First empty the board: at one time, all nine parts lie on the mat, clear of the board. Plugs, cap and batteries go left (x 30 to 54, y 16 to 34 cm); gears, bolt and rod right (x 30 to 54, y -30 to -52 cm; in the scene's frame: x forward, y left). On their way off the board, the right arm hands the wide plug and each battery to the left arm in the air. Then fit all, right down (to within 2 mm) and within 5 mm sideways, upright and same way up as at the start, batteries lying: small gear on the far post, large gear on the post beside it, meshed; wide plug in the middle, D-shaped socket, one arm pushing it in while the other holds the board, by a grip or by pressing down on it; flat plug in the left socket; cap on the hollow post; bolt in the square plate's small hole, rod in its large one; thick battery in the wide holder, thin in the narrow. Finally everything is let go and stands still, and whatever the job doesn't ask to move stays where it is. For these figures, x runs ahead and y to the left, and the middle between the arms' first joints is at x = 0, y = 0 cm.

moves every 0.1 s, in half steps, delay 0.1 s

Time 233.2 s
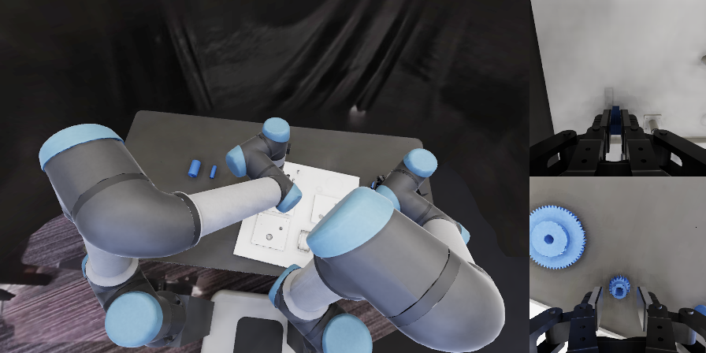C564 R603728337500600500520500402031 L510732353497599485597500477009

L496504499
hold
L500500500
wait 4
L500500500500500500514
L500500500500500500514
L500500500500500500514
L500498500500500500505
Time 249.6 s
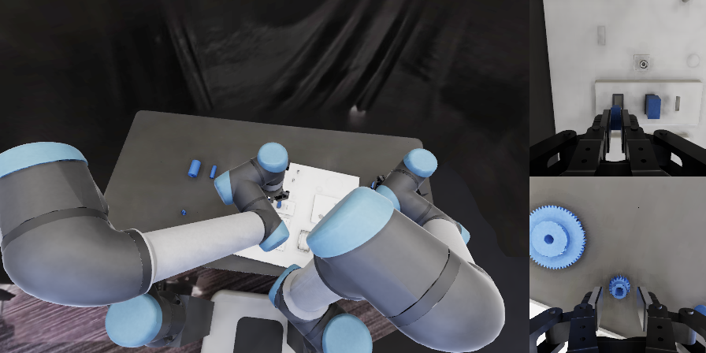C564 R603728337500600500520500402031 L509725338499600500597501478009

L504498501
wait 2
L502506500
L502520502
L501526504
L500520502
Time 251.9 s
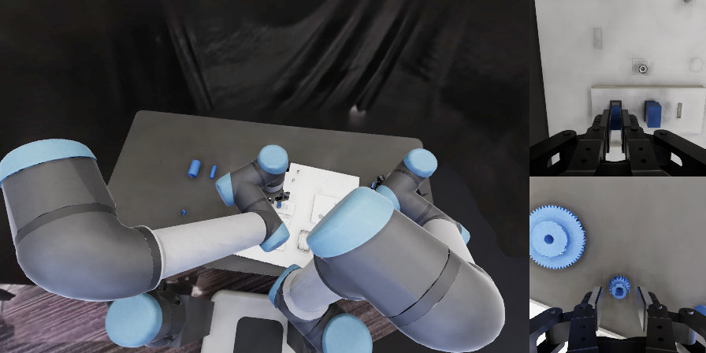C564 R603728337500600500520500402031 L509728338499600500597501478009

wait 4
L498502500
hold
L500502500
L500502500
L500504500
hold
hold
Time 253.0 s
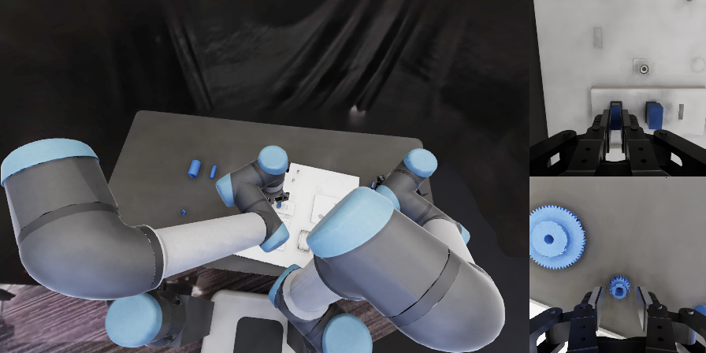C564 R603728337500600500520500402031 L509729338499600500597501478009

L498502500498500502491
L498504500
L498504500
L498504498
L498504498
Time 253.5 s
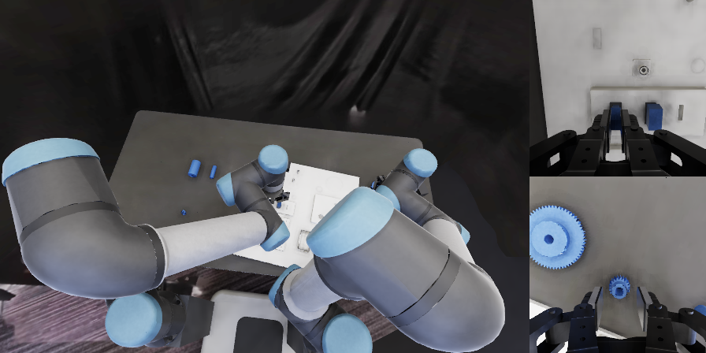C564 R603728337500600500520500402031 L509729339499600500597501478009

L498506498
L500508500
L500508500
L500508500
hold
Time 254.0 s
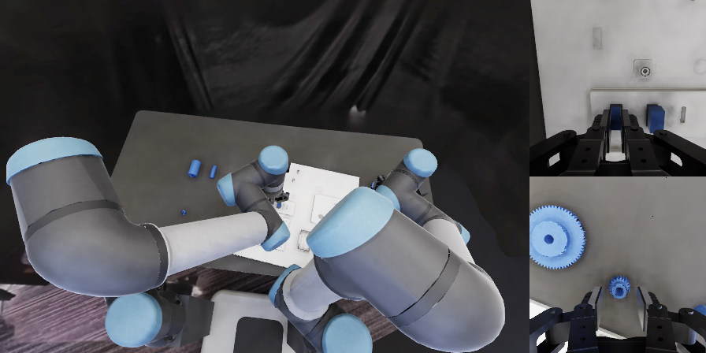C564 R603728337500600500520500402031 L509730339499600500597501478009

hold
L500502500
hold
L500504500
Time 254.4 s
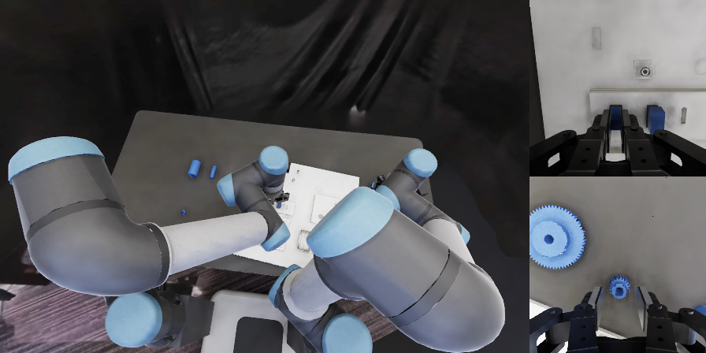C564 R603728337500600500520500402031 L509731339499600499597501478009

hold
hold
hold
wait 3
L500502500502500500514
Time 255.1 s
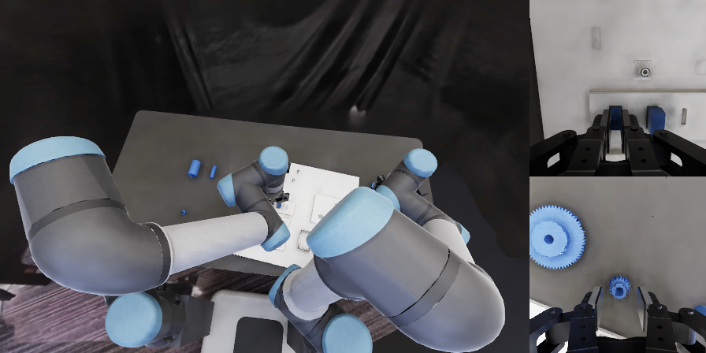C564 R603728337500600500520500402031 L509731339499600499597501478009

L500500500502500500512
L498500500502500500512
hold
L500486498
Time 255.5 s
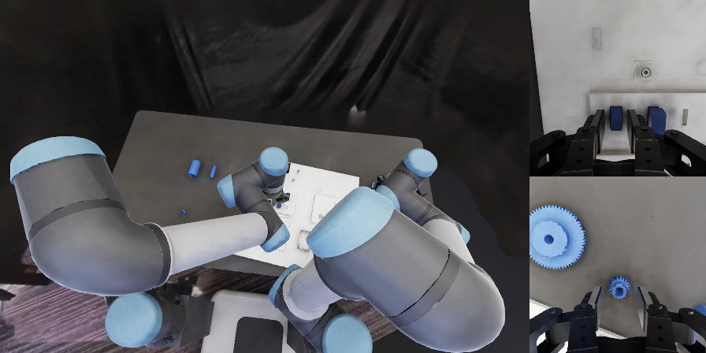C564 R603728337500600500520500402031 L509732339499600500597501478021

L502472500
L502464500500500500508
L504464501500500500508
L504474501500500498507
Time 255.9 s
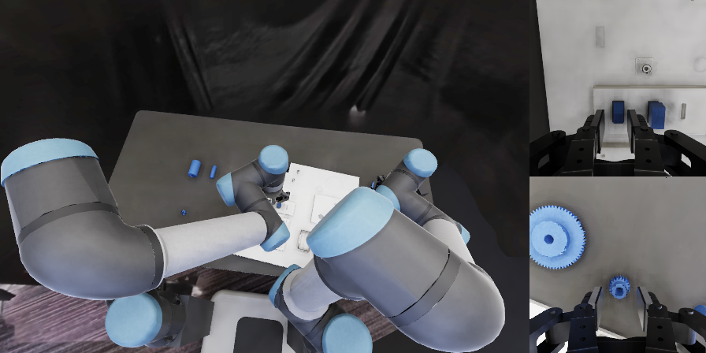C564 R603728337500600500520500402031 L509728338498600500597502478025

L506484503
L506492503
L504492503
L504492503
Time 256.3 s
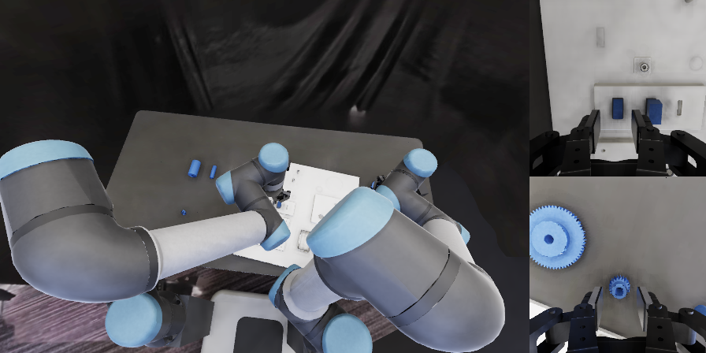C564 R603728337500600500520500402031 L509726338498600500597501478029

L504492503
L504492501
L504494501
L502494500
L502496502
L502496500
L502498500
L502496500
L502496500
hold
L502498500
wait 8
L480496506
L419494517
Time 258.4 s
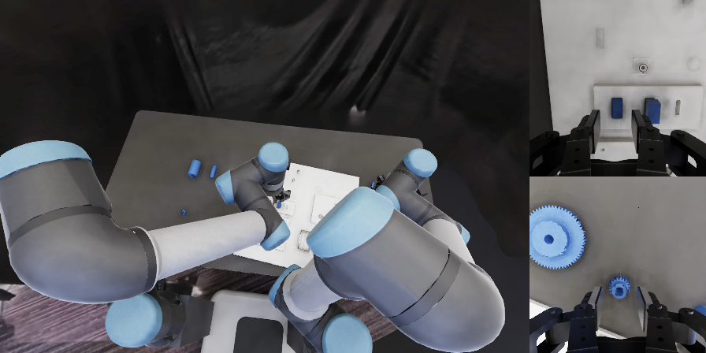C564 R603728337500600500520500402031 L509726339499600500597501478029

L336492525
L264496517
L230502494
L228510463
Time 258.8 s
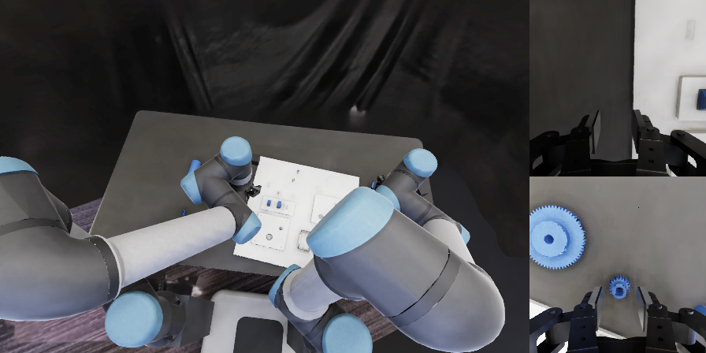C564 R603728337500600500520500402031 L479725342499600500597501477029

L255516440500500498500
L308518432
L378516447
L444508473
